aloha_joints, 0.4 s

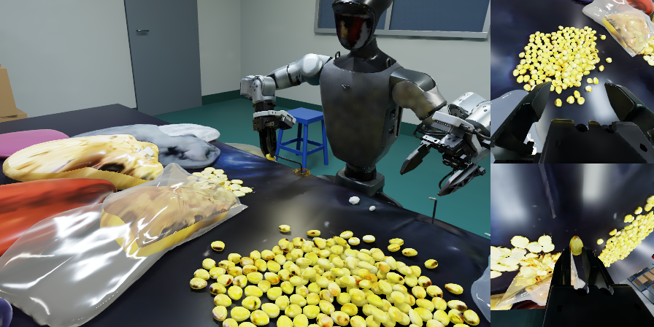R joints -51 -61 28 -21 -21 -40 77, 239 -90 112, 18 35 -92, 5 93 36, 15. L joints -4 48 54 -42 1 86 -83, 217 286 163, 75 -30 -59, -33 -94 5, 82. Camera 847 510 438, -61 -69 -38, -75 66 0
[-0.073, 0.837, 0.951, -0.739, 0.011, 1.495, -1.441, 1.00, -0.891, -1.060, 0.493, -0.358, -0.374, -0.692, 1.337, 0.18]

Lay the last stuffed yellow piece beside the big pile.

[-0.073, 0.837, 0.951, -0.739, 0.011, 1.495, -1.441, 1.00, -1.037, -0.872, 0.678, -0.262, -0.352, -0.236, 1.368, 0.15]
